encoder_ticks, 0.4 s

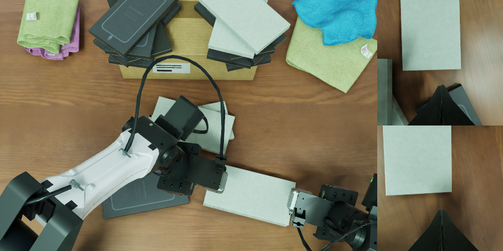R joints -23 43 19 -44 -28 -98, 175 -241 71, 48 30 -83, 87 -24 42, 0. L joints -39 99 59 -41 24 66, 213 -2 72, -14 -41 -90, -96 29 2, 0. Camera 32 11 904, 35 0 -94, 0 -100 0
1787,2543,2263,1545,1731,932,0,1603,3174,2723,1577,2322,2802,0

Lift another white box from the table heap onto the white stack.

1981,2786,2453,1580,1767,1143,0,1748,3168,2706,1650,2327,2953,0
